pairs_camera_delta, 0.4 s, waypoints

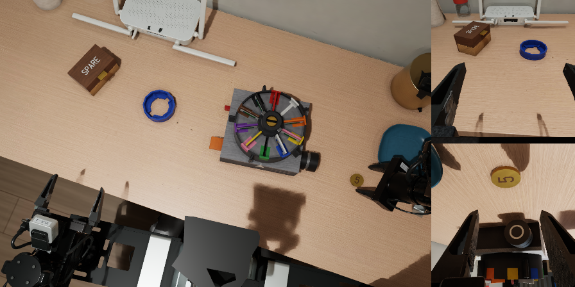R 346 83 876, -38 -5 92, -52 83 -17, 57. L -279 88 773, 26 -92 29, 96 26 -4, 94. Camera 929, 0 -22 -98

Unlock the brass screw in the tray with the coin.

R: position x=+2 y=-3 z=+16 rotation rx=-0.2 ry=-0.6 rz=+2.0 grip=-1
